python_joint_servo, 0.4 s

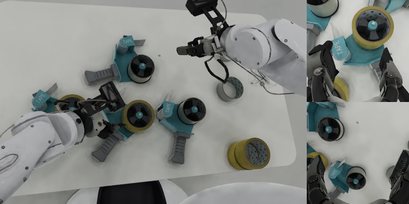R joints -18 -53 12 -99 -21 36 61, 488 -90 216, 42 20 -89, 42 -91 0, 109. L joints 82 -37 -47 -105 59 -21 -13, 320 121 102, 36 -70 -61, -89 -46 2, 70. Camera 161 205 848, 24 -25 -94, -6 -97 24
right.servo_j([-0.317, -0.919, 0.204, -1.729, -0.365, 0.630, 1.069])
right.gripper.move(0.109)
left.servo_j([1.427, -0.648, -0.812, -1.838, 1.034, -0.362, -0.233])
left.gripper.move(0.070)

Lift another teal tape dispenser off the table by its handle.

right.servo_j([-0.317, -0.919, 0.203, -1.729, -0.367, 0.628, 1.069])
right.gripper.move(0.108)
left.servo_j([0.925, -0.936, -0.737, -1.224, 1.167, -0.905, -0.121])
